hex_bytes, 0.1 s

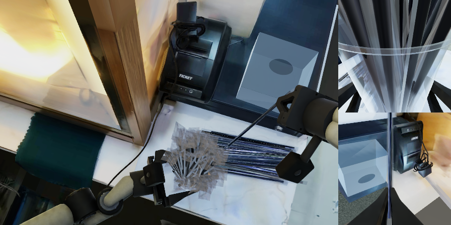R 199 670 237, -34 79 51, -86 -49 17, 4. L 53 932 159, 98 8 19, 19 1 -98, 75. Camera 984, 0 95 31, 100 0 0

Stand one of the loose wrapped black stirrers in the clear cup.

8228B07ED7E97B8720FFA8008008008008008003D2
